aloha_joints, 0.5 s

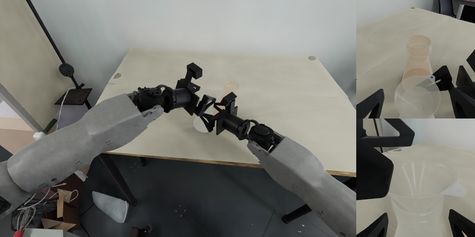R joints -19 -38 36 111 -42 -20 -1, 622 -43 93, 75 64 -17, 65 -76 0, 71. L joints 51 46 -61 -110 64 27 1, 618 -23 172, 53 -79 -32, -83 -56 0, 78. Torso joints -450. Camera 161 66 560, 67 0 -74, 0 -100 -1
[0.890, 0.805, -1.057, -1.924, 1.123, 0.471, 0.018, 0.86, -0.328, -0.667, 0.626, 1.933, -0.739, -0.357, -0.020, 0.79, -0.450]

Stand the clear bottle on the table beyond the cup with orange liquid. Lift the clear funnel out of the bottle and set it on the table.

[0.877, 0.885, -1.032, -1.984, 1.151, 0.473, 0.026, 0.86, -0.252, -0.738, 0.582, 2.015, -0.763, -0.344, -0.027, 0.80, -0.450]
